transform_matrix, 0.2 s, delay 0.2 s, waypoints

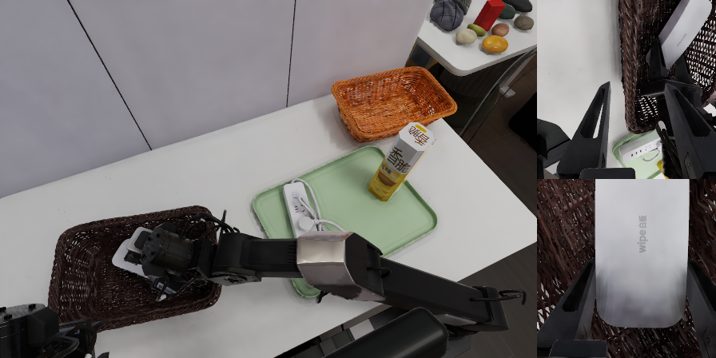R 317 209 47, 43 57 -70, 76 -65 -7, 60. L 193 281 179, 43 -7 -90, 88 -19 44, 42. Camera 80 68 666, 47 -20 -86, -39 -92 0
right matrix: 0.495 0.756 0.428 0.317 0.497 -0.650 0.575 0.209 0.713 -0.072 -0.698 0.047; gripper: 0.060
left matrix: 0.205 0.878 0.433 0.193 0.979 -0.193 -0.071 0.281 0.021 0.439 -0.898 0.179; gripper: 0.042

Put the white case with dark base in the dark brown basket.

right matrix: 0.496 0.752 0.434 0.316 0.490 -0.655 0.576 0.210 0.717 -0.073 -0.693 0.046; gripper: 0.045
left matrix: 0.198 0.879 0.434 0.194 0.980 -0.181 -0.079 0.282 0.009 0.441 -0.897 0.179; gripper: 0.046
